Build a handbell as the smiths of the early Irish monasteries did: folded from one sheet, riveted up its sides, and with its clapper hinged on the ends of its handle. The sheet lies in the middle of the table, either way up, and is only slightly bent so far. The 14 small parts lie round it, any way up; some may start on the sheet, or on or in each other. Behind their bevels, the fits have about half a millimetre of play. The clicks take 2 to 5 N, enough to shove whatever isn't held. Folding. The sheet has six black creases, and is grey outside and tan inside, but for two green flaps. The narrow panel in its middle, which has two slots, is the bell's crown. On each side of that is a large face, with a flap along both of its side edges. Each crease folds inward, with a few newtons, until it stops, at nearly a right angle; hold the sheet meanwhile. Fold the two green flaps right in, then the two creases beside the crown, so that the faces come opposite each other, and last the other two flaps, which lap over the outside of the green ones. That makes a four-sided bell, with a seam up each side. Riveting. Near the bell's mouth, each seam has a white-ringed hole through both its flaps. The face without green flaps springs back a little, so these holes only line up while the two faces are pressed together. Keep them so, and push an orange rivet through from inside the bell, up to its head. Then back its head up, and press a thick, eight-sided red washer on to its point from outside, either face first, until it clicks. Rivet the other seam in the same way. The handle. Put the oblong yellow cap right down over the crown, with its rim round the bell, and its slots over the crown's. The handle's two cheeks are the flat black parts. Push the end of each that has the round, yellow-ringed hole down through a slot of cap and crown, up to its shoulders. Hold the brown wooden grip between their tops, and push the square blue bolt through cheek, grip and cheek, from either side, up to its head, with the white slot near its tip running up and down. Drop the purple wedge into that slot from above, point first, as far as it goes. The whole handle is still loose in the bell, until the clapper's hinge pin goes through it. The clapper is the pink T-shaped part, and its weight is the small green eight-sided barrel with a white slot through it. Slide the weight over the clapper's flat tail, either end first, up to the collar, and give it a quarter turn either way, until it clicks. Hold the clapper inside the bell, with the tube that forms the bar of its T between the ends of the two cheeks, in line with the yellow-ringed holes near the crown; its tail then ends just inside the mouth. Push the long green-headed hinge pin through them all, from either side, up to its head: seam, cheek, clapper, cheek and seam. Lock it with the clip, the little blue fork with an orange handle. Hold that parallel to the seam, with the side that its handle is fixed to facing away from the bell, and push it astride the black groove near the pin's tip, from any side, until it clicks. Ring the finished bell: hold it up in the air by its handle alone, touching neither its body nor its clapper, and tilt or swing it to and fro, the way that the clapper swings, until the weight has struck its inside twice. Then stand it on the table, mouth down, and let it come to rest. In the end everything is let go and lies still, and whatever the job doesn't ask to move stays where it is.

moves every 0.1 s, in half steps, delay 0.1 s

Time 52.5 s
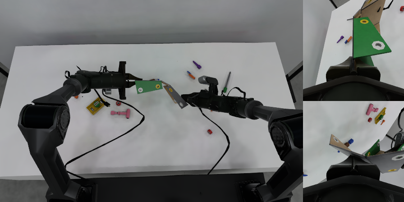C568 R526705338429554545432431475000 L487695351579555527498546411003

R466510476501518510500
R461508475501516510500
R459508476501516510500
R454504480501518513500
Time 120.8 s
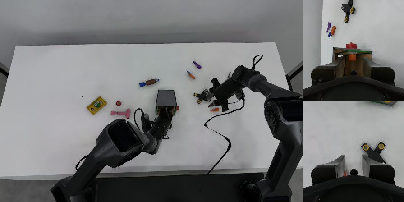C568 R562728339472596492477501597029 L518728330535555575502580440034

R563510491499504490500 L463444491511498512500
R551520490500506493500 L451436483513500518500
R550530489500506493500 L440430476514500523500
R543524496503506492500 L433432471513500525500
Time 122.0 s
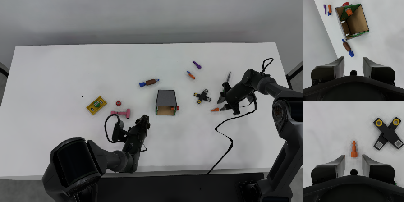C568 R574731336479597491478504598029 L488709313515560579462577449034

L418474476506504532500
L415476476506506535500
L433482486504504527500
L442488491505508529500
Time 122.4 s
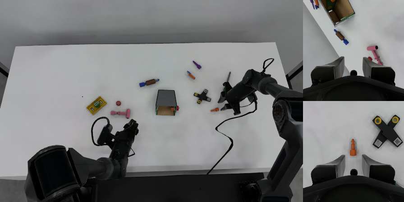C568 R575731337480598492479503598029 L477707308508561579448570451034

L443490497503510533500
L445496505503514540500
L450500511502516542500
L466504523502518542500
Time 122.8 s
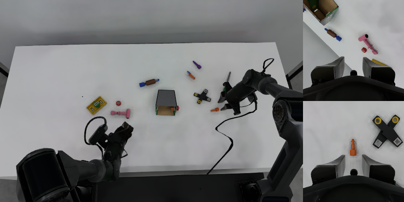C568 R575731337480598492479503598029 L470708307503563577431558456034

L474508533500518540500
L488514549500522540500
L499518561500524538500
L501522572500526538500
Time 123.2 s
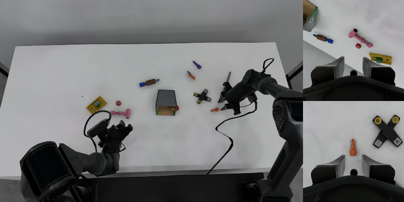C568 R575731337480598492479503598029 L465712311497566575415538463034

L500526578500526538500
L493532581501526536500
L488536582499526535500
L489522562501518524500
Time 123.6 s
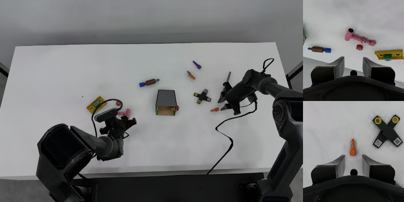C568 R575731337480598492479503598029 L464721322493569572404515477034

L484520559501514520500
L480520556502512516500
L479522558503512514500
L481518552504510512500
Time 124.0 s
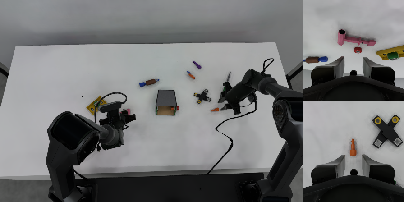C568 R575731337480598492479503598029 L462727329492571570401505484034

L487504539506506509500
L490500534507502504500
L488500533509500501500
L488500533507500500500
